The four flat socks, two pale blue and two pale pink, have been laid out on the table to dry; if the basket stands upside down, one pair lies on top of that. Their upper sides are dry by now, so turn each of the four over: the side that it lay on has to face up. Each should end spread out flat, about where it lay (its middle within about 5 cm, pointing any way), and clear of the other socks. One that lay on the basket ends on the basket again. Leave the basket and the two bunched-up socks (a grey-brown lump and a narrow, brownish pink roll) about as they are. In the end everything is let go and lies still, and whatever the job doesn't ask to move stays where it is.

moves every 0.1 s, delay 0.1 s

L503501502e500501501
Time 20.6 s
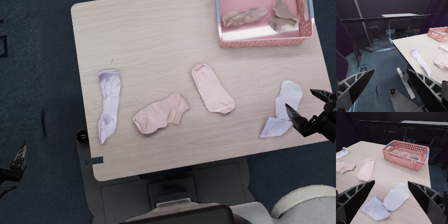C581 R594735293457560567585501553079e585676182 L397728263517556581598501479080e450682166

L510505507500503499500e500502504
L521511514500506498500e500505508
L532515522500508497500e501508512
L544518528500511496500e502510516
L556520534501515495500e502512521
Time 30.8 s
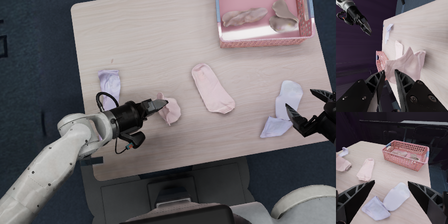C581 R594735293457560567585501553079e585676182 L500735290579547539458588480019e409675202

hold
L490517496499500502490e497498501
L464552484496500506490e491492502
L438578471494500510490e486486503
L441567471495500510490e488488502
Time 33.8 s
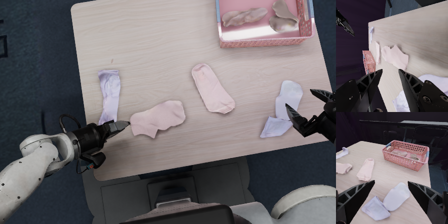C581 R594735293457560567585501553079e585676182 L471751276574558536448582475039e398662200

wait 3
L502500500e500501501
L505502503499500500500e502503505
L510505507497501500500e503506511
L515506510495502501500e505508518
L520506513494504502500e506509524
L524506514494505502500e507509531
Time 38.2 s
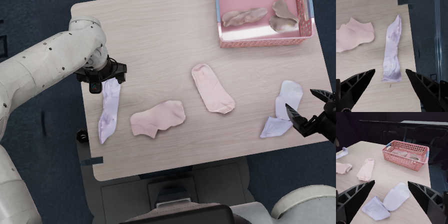C581 R594735293457560567585501553079e585676182 L455752309500599487400500499075e423637265

L500517498
L501516498
L501516499
L501511499
L501512499
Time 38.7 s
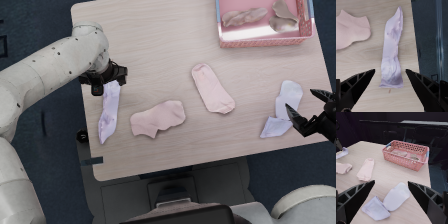C581 R594735293457560567585501553079e585676182 L455759308500599486400500499075e426642266

L501514500e511506504
L501515498e512506504
L499513499
L499512500
L501512499
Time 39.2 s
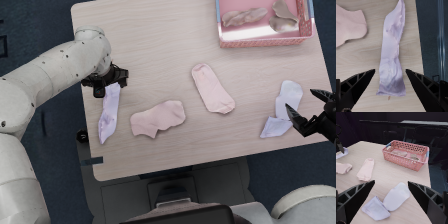C581 R594735293457560567585501553079e585676182 L455765309500599487400500499075e429645266

L501511498
L501510498
L501507499
L501506499
L501506499
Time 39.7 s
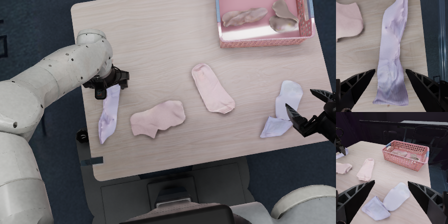C581 R594735293457560567585501553079e585676182 L455769309500599487400500499075e432648266

L501504499e507500503
L501502499499500500460e506498503
L500501500500500500460
L501501500500500500460
L501501500500500500460
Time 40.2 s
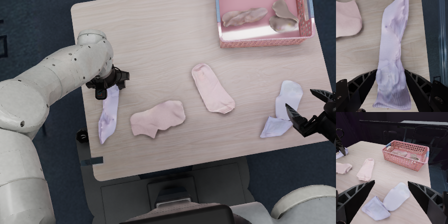C581 R594735293457560567585501553079e585676182 L455770308500599486400500499058e433648267

L501501500500500500460
L501501499500500500460
L501495499
L501489499
L499484501
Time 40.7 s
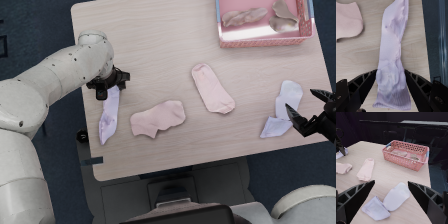C581 R594735293457560567585501553079e585676182 L455768307500599486400500499058e432647267

L499485503
L500491503
L501496503
L500498502
L500498502
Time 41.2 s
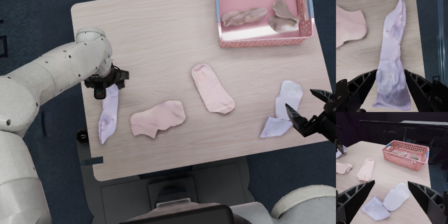C581 R594735293457560567585501553079e585676182 L455765308500599486400500499058e430644267

L500498502
L500498502
L500499502
hold
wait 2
L500494502506500500490
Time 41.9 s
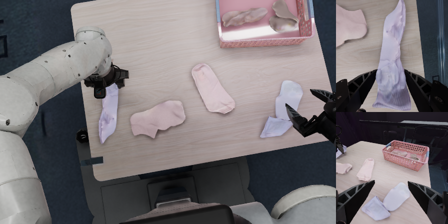C581 R594735293457560567585501553079e585676182 L455764309500599488400500498058e428642267

L501488504513500500490
L500488502512500500490
L501488501511501500490
L501487502514500501490
L501489501511500500490
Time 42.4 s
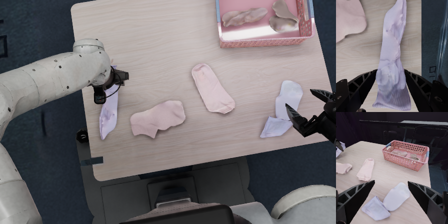C581 R594735293457560567585501553079e585676182 L456758311499599512400499498058e420636264

L501489500511501500490
L500487503514500501490
L501489499511500500490
L501489500511500500490
L499487503514500501490
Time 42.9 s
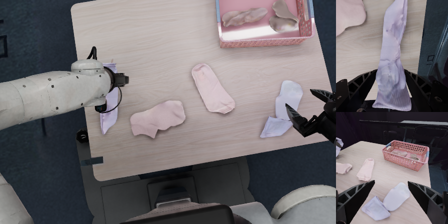C581 R594735293457560567585501553079e585676182 L456753313498594533400499497058e414633260

L501490500511500500490
L501491499511500500490
L500488502514500501490
L500491500511500501490
L501491499511500500490
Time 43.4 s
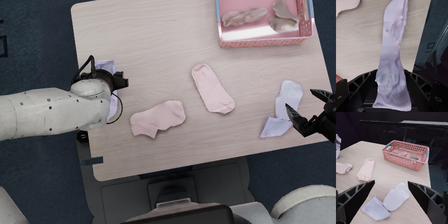C581 R594735293457560567585501553079e585676182 L456746315497584554400499497058e411633258

L501489501513500500490
L500492498510500500490
L500492499511499500490
L500489501514499501490
L501493498510500501490
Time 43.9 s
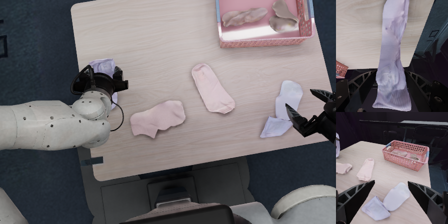C581 R594735293457560567585501553079e585676182 L456739318496568574400499495058e410635257

L502493498510500500490
L501488502514500500490
L502493499511501501490
L501493499510500501490
L500489502513500501490
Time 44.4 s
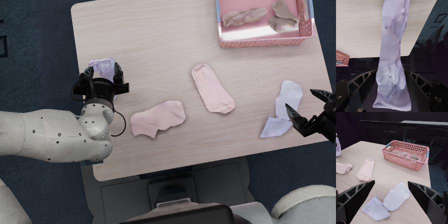C581 R594735293457560567585501553079e585676182 L457733319495550586400499495058e412639257

L501492501511500501490e497518491
L500493500511500501490e494522487
L497490501513498500490
L500492501511499500490
L502492501512500500490e497521487
